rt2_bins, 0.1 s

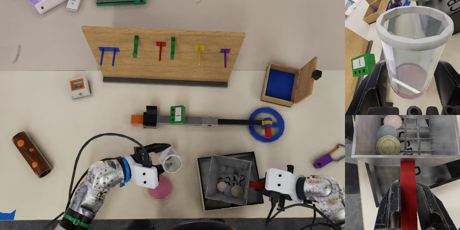R 165 -177 65, 12 67 -73, 98 -19 -1, 15. L 237 46 80, 35 -84 -41, -81 -6 -58, 46. Camera 72 33 959, 29 0 -96, 0 -100 0

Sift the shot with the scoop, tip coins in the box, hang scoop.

0 127 133 131 119 131 130 255 124 147 122 113 147 154 252
